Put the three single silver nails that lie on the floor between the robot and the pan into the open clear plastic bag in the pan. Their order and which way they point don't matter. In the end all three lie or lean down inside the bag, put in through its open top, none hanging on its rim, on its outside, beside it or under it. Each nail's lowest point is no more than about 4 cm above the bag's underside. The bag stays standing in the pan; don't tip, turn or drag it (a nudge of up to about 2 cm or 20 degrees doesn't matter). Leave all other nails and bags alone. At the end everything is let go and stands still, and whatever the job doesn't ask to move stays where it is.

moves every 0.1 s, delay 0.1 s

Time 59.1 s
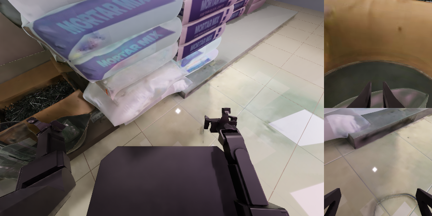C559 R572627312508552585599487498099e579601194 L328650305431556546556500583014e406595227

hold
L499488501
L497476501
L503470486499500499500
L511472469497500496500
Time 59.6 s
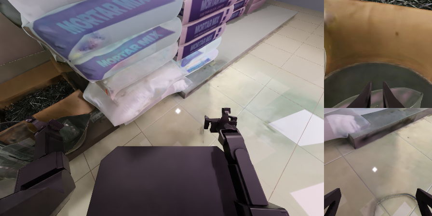C559 R572627312508552585599487498099e579601194 L329646305433559545556500583015e407595224

L520484454496501495500
L525494452496501494500
L526498452496501493500
L524496453496501493500
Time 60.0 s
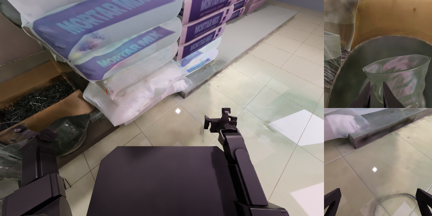C559 R572627312508552585599487498099e579601194 L338643286440569540556501583015e412596206

L522496451496501494500
L522497452496501494500
L521504450494501492500
L517508450494501491500
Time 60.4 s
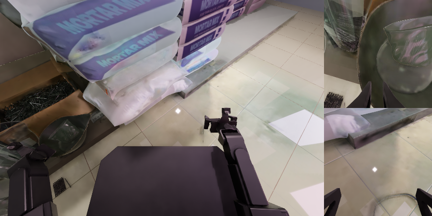C559 R572627312508552585599487498099e579601194 L348644265449579535557501582015e418593188

L509515448494500492500
L506521447493500492500
L505528446492500490500
L503533443491499489500
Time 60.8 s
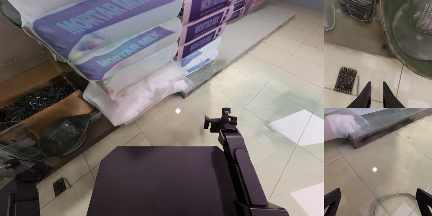C559 R572627312508552585599487498099e579601194 L353649247460587530560499580015e421588176

L501543450490498489500
L499548460490498489500
L496548478491499490500
L492545494493500492500
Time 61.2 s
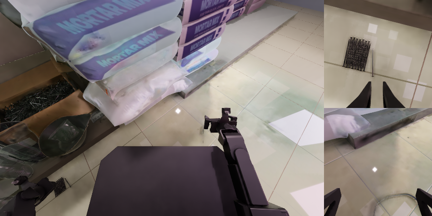C559 R572627312508552585599487498099e579601194 L357665229475595519559500581015e420584173

L492535505496500495500
L494527502496499496500
L495515497497500498500
L494505498
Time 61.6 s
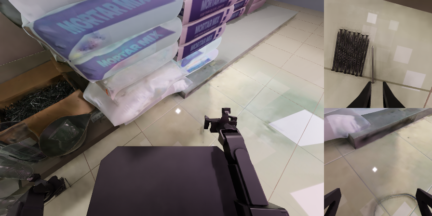C559 R572627312508552585599487498099e579601194 L357678229482597515560499580015e414587180

L493499500
L492498502
L492498502
L492498502
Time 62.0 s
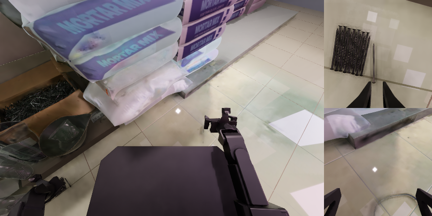C559 R572627312508552585599487498099e579601194 L357679228483598514559499580015e414587181

L494499502
L498501501
L500502501
hold
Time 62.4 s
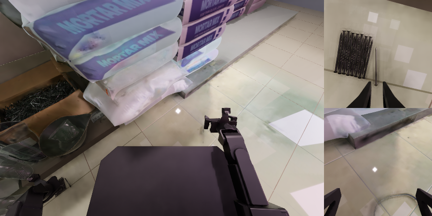C559 R572627312508552585599487498099e579601194 L355678229482597514560500580015e412586181

hold
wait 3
L495512504
L491525508
L492528506
